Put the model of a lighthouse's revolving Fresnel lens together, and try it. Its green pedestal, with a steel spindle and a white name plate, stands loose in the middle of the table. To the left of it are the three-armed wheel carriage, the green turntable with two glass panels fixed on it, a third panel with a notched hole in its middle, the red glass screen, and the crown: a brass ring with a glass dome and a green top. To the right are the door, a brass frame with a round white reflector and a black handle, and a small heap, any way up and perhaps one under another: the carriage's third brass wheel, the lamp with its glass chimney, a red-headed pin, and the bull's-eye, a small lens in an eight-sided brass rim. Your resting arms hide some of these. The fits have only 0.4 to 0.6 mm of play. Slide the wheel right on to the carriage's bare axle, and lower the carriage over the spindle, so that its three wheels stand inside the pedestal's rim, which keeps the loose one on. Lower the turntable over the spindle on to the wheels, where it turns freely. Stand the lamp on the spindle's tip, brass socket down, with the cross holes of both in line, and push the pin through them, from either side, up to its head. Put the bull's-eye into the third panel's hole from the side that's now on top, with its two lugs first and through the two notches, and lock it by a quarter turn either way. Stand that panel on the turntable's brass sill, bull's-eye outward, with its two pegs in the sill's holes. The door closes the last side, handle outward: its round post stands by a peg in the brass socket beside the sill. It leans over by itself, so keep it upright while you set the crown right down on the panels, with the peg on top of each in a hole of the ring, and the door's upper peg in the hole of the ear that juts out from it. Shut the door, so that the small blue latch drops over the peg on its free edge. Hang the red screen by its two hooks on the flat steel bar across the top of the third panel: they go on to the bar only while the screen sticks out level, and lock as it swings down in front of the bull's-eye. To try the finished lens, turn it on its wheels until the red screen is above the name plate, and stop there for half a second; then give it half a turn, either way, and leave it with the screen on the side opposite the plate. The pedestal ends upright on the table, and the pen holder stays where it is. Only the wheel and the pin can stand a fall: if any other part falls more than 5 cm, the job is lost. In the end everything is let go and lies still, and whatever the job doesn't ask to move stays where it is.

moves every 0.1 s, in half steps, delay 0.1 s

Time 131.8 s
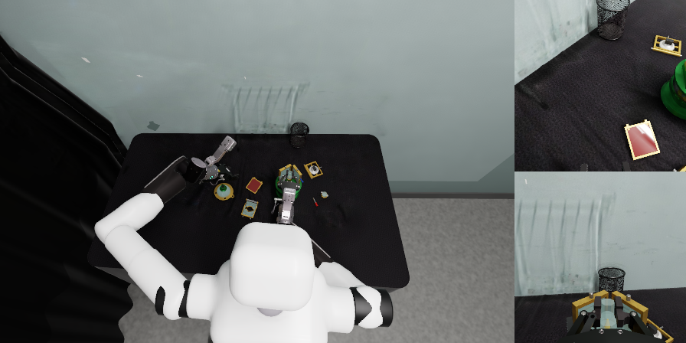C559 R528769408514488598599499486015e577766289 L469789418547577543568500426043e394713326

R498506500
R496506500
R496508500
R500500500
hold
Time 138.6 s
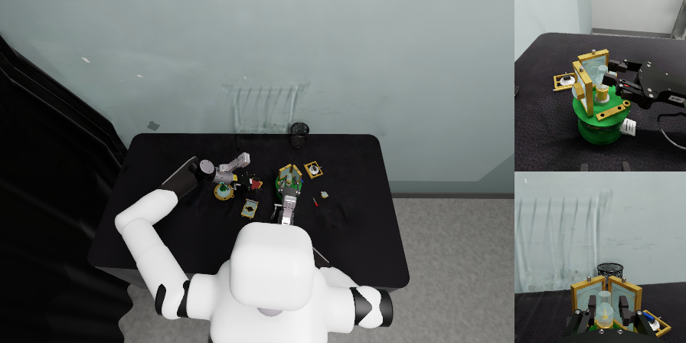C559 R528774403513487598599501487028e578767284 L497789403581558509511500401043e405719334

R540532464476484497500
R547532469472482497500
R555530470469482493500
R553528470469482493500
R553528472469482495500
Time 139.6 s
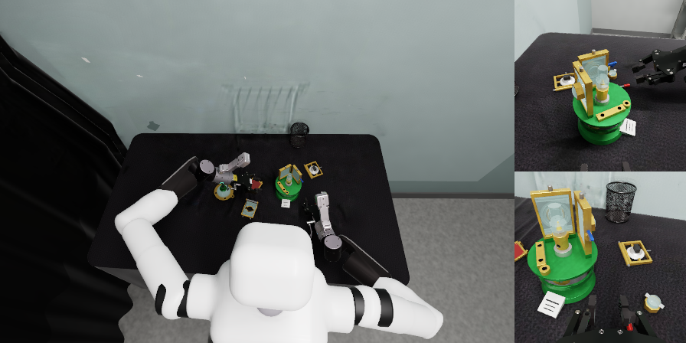C559 R551793387482541589598497522028e615744271 L497789403581558509511500401043e405719334

R535514486483490496500
R527510489488490497500
R525516487486490497500
R529514491485492495500
R525510493487492495500
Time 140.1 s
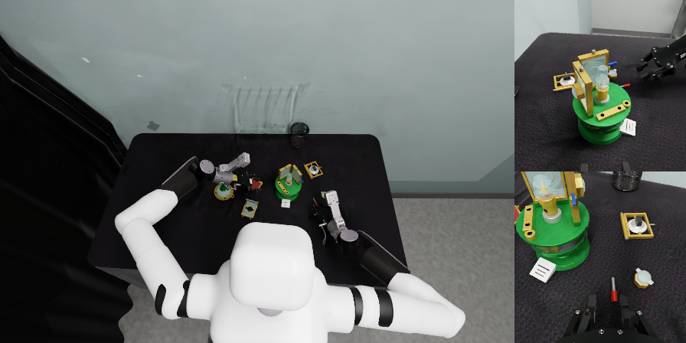C559 R558798382474557578595499532028e622734271 L497789403581558509511500401043e405719334

R516504498494496497500
R512506503496498498500e500500498
R508510501494496499500
R508514501494496499500
R508512503494496501500
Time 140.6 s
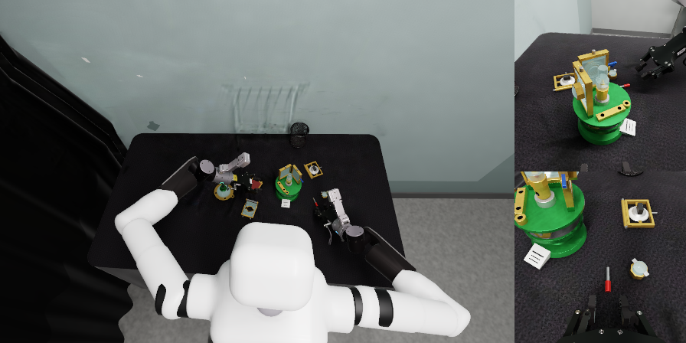C559 R562801382472563573593499537028e624731272 L497789403581558509511500401043e405719334

R508512503494498501500
R508510503496498498500
R502506502
hold
hold
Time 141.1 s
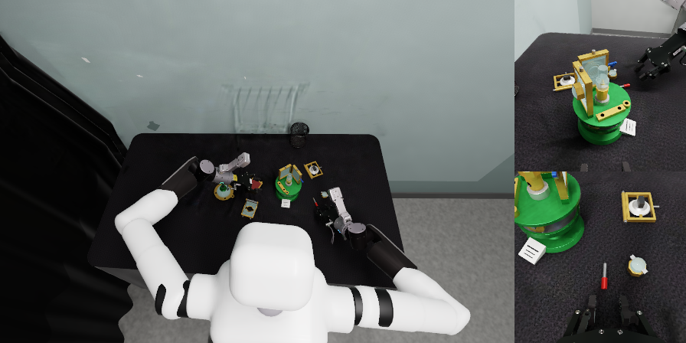C559 R563802382471565570592500538028e624732273 L497789403581558509511500401043e405719334

hold
R491512511500504500491
R486520520500508500491
R484518520500506500494
R488514517
R492514517
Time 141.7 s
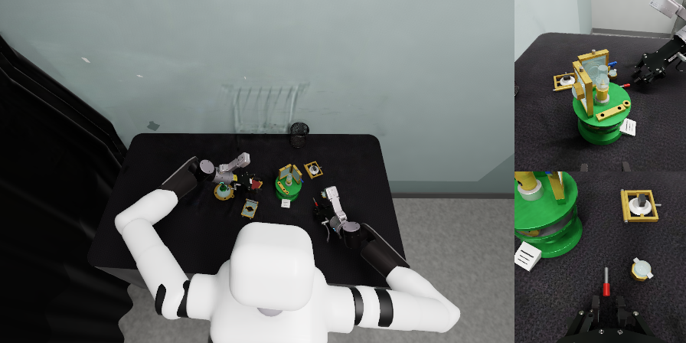C559 R561806385474565571594500535020e621737275 L497789403581558509511500401043e405719334

R493512515
R495510511
R497506506
R497506506
R495508511
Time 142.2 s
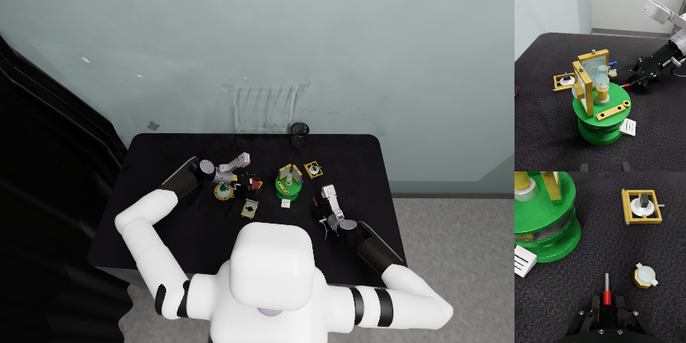C559 R560808388474565571594500535020e618740277 L497789403581558509511500401043e405719334

R495510511
R497506506
hold
hold
hold
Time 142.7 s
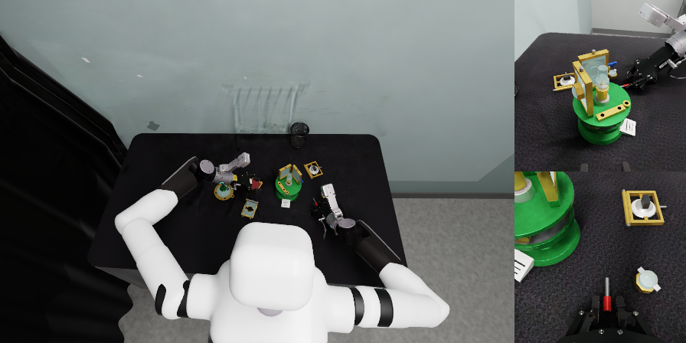C559 R559810390474565571594500535019e617741278 L497789403581558509511500401043e405719334

hold
R498500500500502500481
R500500500500502500481
R498500500500500502491
R500500498500500502493
R502500500500502500493
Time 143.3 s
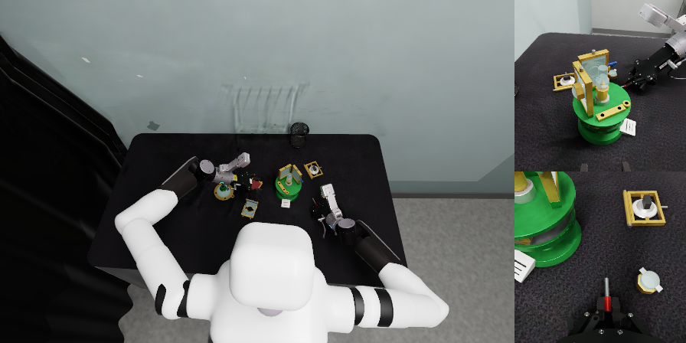C559 R559810390474565571594500535008e617741278 L497789403581558509511500401043e405719334

R504500500500502500493
hold
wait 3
R494472501
R490442501500504502493
R472414505501512506494
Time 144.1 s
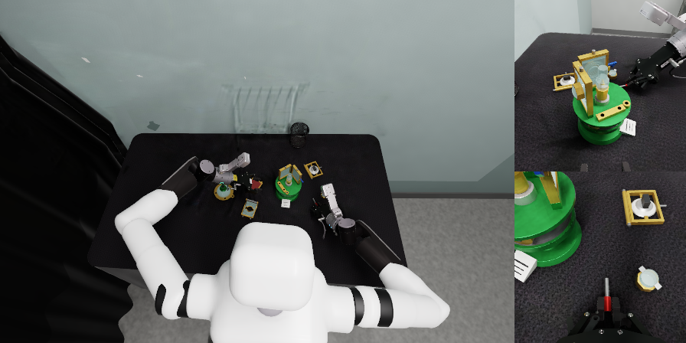C559 R558807389474565571594501533008e617742278 L497789403581558509511500401043e405719334

R456408503501516510494
R432408503502522516493
R422414504502528518493
R416434505502526518493
R418454507502524518493
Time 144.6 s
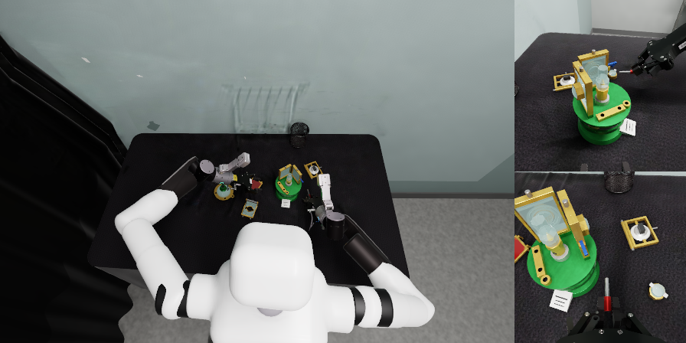C559 R547787390484564575599510513008e609749279 L497789403581558509511500401043e405719334

R434472505502518516493
R440488502501516514493
R452502503501516510493
R454508503499514510493
R466508504499512508493e446526500
